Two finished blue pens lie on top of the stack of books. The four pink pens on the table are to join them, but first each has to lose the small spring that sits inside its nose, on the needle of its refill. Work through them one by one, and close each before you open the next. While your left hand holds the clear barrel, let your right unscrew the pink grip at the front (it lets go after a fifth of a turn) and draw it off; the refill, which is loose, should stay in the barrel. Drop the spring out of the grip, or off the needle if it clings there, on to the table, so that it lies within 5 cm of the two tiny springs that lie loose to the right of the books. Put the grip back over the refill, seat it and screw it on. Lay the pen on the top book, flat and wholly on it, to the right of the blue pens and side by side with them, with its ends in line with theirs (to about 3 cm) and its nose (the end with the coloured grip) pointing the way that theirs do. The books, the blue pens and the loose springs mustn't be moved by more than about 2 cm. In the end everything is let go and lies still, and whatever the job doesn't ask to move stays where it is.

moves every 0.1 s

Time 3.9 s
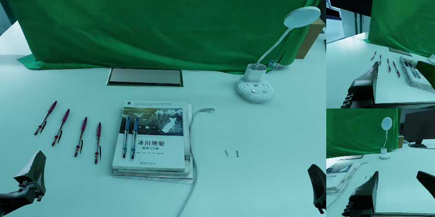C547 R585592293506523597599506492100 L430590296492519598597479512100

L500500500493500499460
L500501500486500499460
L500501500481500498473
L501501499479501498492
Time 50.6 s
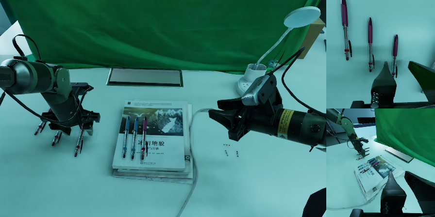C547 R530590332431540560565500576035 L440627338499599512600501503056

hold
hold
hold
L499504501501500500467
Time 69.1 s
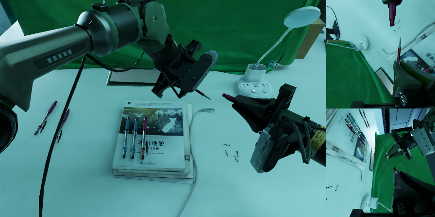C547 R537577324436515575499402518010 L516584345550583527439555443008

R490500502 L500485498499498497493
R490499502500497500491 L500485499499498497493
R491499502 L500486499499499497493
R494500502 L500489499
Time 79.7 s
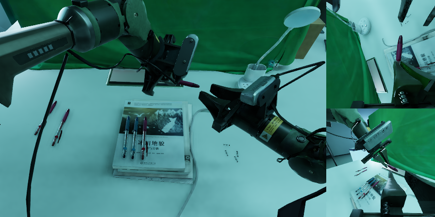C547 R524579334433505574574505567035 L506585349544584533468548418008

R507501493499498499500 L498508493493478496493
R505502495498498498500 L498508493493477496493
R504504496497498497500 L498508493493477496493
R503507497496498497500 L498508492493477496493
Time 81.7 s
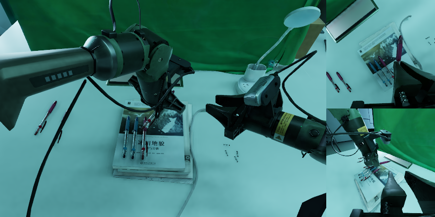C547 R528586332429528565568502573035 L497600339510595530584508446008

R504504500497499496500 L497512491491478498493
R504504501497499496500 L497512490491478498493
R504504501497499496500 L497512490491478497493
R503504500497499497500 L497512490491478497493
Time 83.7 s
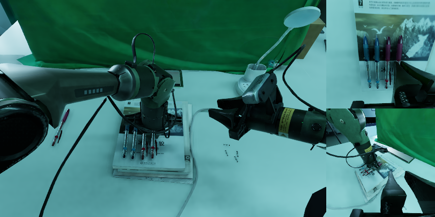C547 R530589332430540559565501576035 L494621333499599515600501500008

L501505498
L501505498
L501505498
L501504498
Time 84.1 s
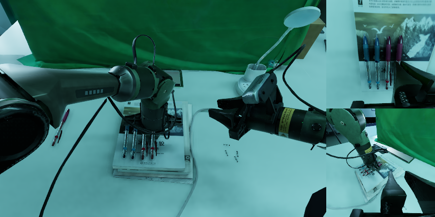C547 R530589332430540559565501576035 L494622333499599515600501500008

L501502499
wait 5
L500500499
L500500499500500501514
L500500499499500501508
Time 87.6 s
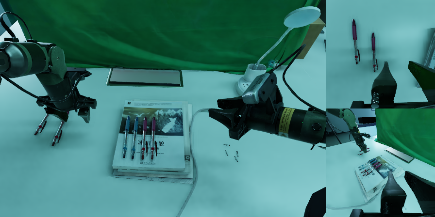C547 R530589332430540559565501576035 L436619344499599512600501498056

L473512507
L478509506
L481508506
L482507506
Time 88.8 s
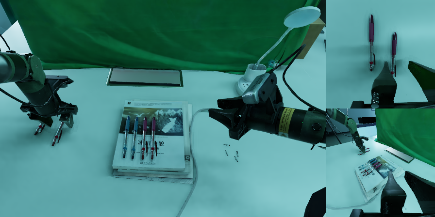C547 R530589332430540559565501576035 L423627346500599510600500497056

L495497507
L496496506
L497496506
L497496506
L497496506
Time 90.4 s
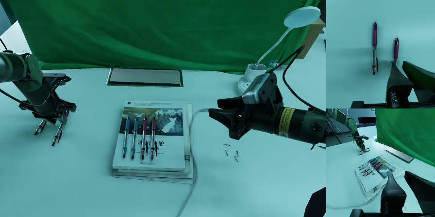C547 R530589332430540559565501576035 L421627349500599515600500497025

L500515497498501500500
L500516496
L500516496
L500514496498501500500
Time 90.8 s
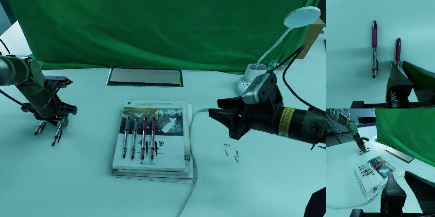C547 R530589332430540559565501576035 L421630349500599515600500496025

L500511495
L501508495
L501507495
L501506495
L501506496
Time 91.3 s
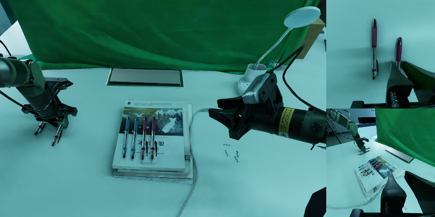C547 R530589332430540559565501576035 L421631348500599514600500495025

L501506496
L500504497
L500502499
hold
hold
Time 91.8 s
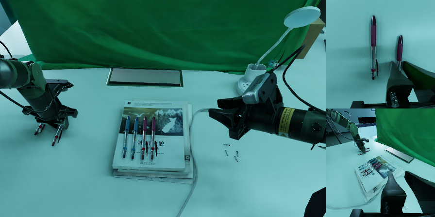C547 R530589332430540559565501576035 L421632348501599513600500495025

L500501499499500500476
L500501500499500500476
L500501499499500500490
L500501499500500500493
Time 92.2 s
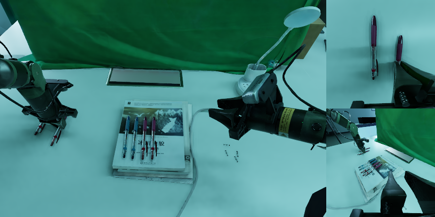C547 R530589332430540559565501576035 L421632348500599513600500495008

L500501499499500500493
L500501499499500500493
L500484498501506501493
L500467496502512502493
L502451495504518504493
L504440496506522504493
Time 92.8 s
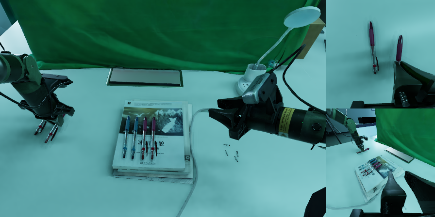C547 R530589332430540559565501576035 L421624346501599514598502483008

L511444498508523503493
L517452498508524502493
L529464498508524500493
L536473499508524499493
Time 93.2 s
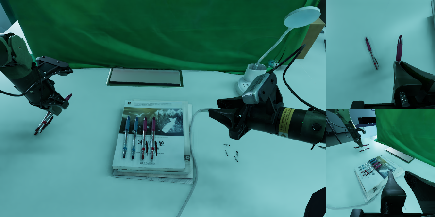C547 R530589332430540559565501576035 L426611346504598521591506458008

L542480499508524498493
L545485498508524497493
L546487500509524496493
L546487502510523496493
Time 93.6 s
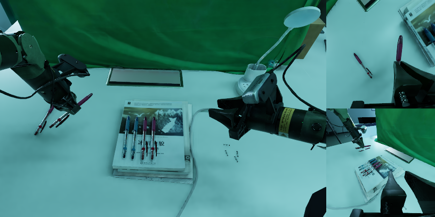C547 R530589332430540559565501576035 L440609345514596524577505436008

L546486502511523496493
L546486502511523496493
L546486502510523496493
L546486501510523496493
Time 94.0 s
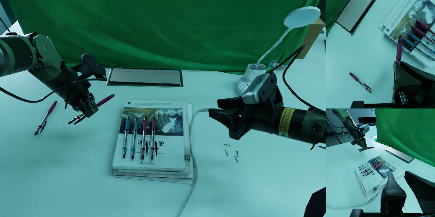C547 R530589332430540559565501576035 L454607344525593527558508419008

L546486501510523496493
L546486501510523496493
L546486502510523496493
L546486503510523496493
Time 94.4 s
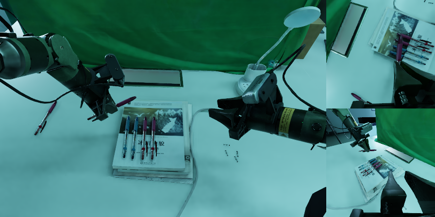C547 R530589332430540559565501576035 L468605343535590525535512407008

L546486503510523496493
L547486503510523495493
L547487502510523495493
L547487501509523495493
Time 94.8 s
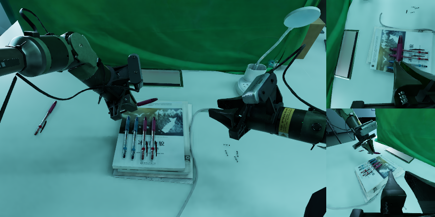C547 R530589332430540559565501576035 L482603344546586522511519403008

L547487500509523496493
L547487499508524496493
L547487497508524496493
L546487495507524495493
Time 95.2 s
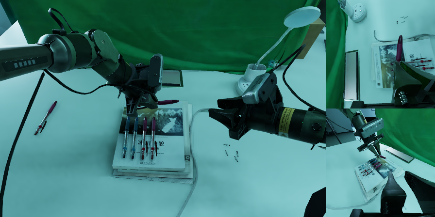C547 R530589332430540559565501576035 L496602345554583517487528405008

L544487495507522495493
L539488495506520496493
L533489495505517497493
L522490495503511498493
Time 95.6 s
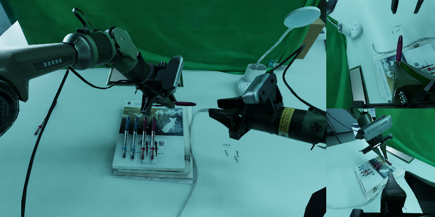C547 R530589332430540559565501576035 L507601345559580510469534411008

L518490495502509498493
L517490496502508497493
L517490496502508497493
L516490495502508497493
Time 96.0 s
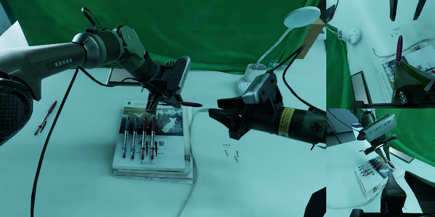C547 R530589332430540559565501576035 L511600345561579507463536414008

L514490495502507498493
L514490495502507498493
L514490495502507498493
L513491495502506498493
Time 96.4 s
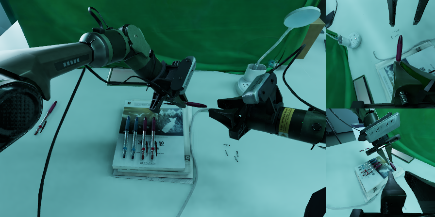C547 R530589332430540559565501576035 L514600345562579505458538417008

L510491495501505498493
L507491496500503498493
L505491496
L505491496
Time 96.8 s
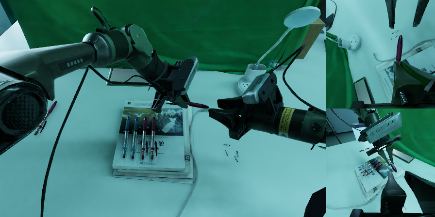C547 R530589332430540559565501576035 L516600344562578503456538419008

L504492496
L504491496
L504492497
L503494498
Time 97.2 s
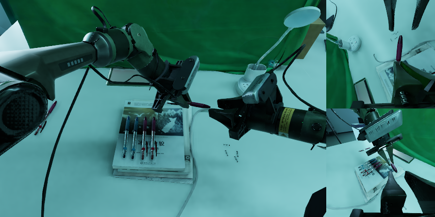C547 R530589332430540559565501576035 L516599344563578502456538419008

L501495499
L500497499
L500497500
hold
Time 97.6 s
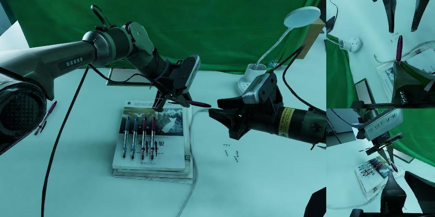C547 R530589332430540559565501576035 L517598344563578503456539419008

hold
hold
R494504505500500500488
R489506510500500500488
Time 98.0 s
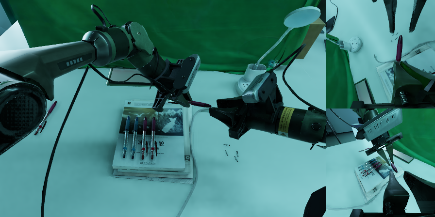C547 R530589332430540559565501576027 L517598344563578503456539419008

R486508512500500500494
R487509511
R489508509
R491507508
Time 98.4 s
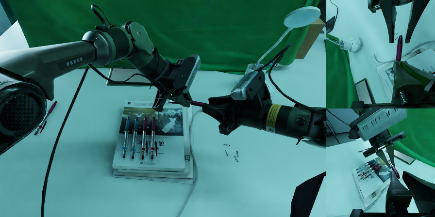C547 R526591336430540559565501576024 L517598344563578503456539419008

R491507507
R492507506
R492507505
R492507505
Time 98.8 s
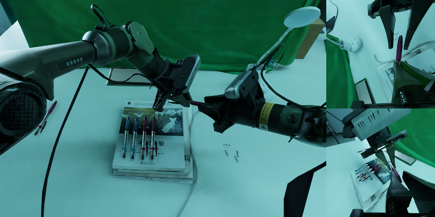C547 R524592338430540560565501576024 L517598344563578503456539419008

R494506503
R496504502
R497504501
R498503500
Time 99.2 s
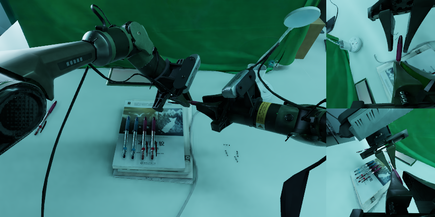C547 R523593339430540560565501576024 L517598344563578503456539419008

R498504500
R498504500
R498503500
hold
hold
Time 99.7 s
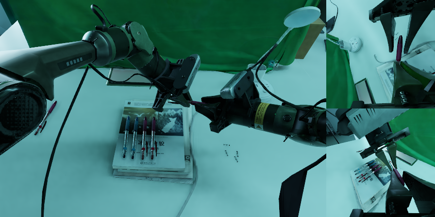C547 R523594339430540559565501576024 L517598344563578503456539419008

hold
hold
R500500500500500500475
R500500500500500500475
R501500500500501500490
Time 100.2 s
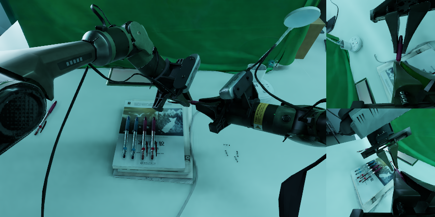C547 R522594338430540559565501576010 L517598344563577503456539419008

R501500500500501500490
R501500500500501500490
R501501500515493487490
R501500500530485475490
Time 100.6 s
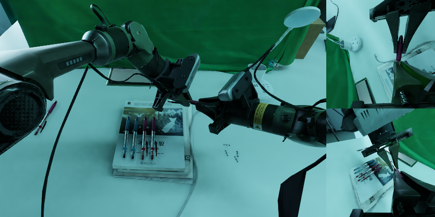C547 R522594338430540559561490579010 L517598344563577503456539419008

R501500500541479466490
R501501500544476463491
R501501499546476462491
R501500500546475461491
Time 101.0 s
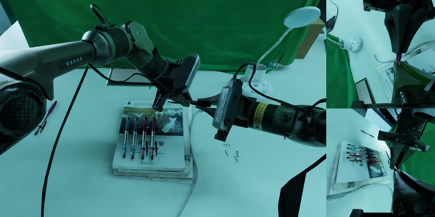C547 R522594338430540560523434571010 L517598344563578503456539419008

R501501500546475461491
R501501500546476462491
R505499497531483474491
R508497494516491486491
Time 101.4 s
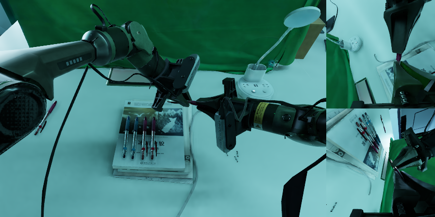C547 R522593338430539559480409536010 L517598344563578503456539419008

R514494489504498496491
R519491485
R522489483 L497501502
R521489483 L496502503
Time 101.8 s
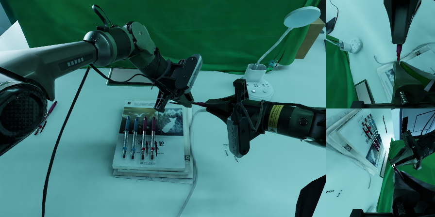C547 R528590334430540560476409533010 L518598343564577502456539419008

R517491485 L496502503
R514493487 L496501503
R511494488 L497501502
R510495489 L498501501
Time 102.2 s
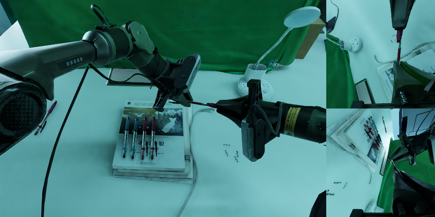C547 R533588331431540561477409533010 L517598344563577503456539419008

R508495490
R506496489
R505496489
R505496490
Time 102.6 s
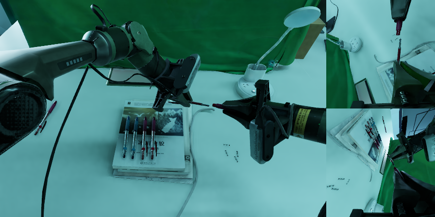C547 R535586329431540561477409533010 L517598344563577503456539419008

R504496490
R502497492
R500499493
R499500494
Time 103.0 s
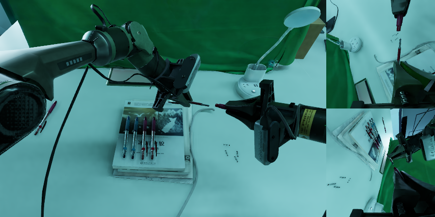C547 R536586328431540561477409533010 L517598343563577503456539419008

R499500495
R499500495
R499500495
R499500496
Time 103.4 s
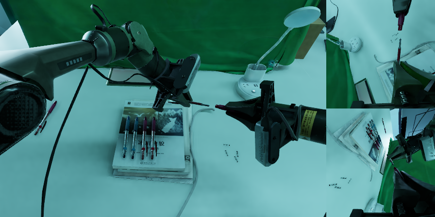C547 R536586327430539560477409534010 L517598343563577503456539419008

R500500498
hold
hold
hold
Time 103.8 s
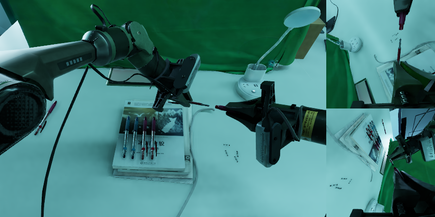C547 R536586327430539560478409534010 L517598343563577503456539419008

hold
R513497503503506501491 L510509501506503504493
R526494506505511503491 L520518501512505507493
R537491509507516504491 L529524501517507509493
R541488511508519505491 L533529503519508510493
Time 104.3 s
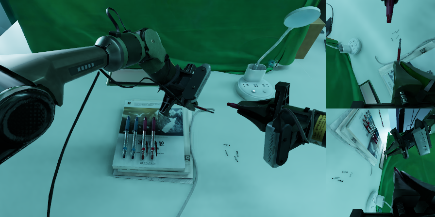C547 R545584328437535570484407532010 L522602343558581508448545427008

R543487511508520505491 L534532504519508511493
R544487511509520505491 L533532504519508511493
R529491508506513504491 L524521505513505507493
R529491508506513503491 L524517506513505506493
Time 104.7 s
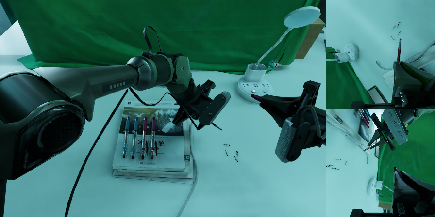C547 R557581331451526583495404527010 L530612343549586517435549442008

R534489509507515504491 L527518507515505507493
R527492507506512503491 L523513506512503505493
R530491507506513503491 L525516503513504506493
R534490508507515504491 L527517504516505507493
